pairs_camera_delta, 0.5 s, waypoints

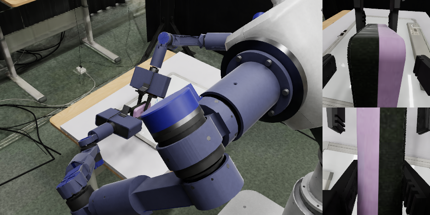R -77 -3 1370, -32 94 11, -86 -33 38, 27. L -103 25 1337, 49 -29 82, 86 33 -39, 66. Camera 1030, 0 -76 -65

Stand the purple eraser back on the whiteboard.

R: position x=+8 y=+2 z=+10 rotation rx=+0.6 ry=+10.7 rz=+5.6 grip=-10 | L: position x=-6 y=+3 z=-13 grip=+1
